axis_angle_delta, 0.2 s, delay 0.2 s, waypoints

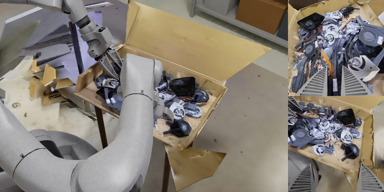R 462 -211 196, 30 17 -94, 69 -72 9, 118. L 524 114 69, 21 -61 -77, -95 -32 -1, 33. Camera 89 -711 1124, 34 50 -79, 83 -56 0

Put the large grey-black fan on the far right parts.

right position: 0.0 0.0 0.0; rotation: -0.05 -0.95 -0.32 0.2; gripper: 12.0
left position: 0.4 -1.1 -0.8; rotation: -0.39 0.04 0.92 0.3; gripper: 3.4
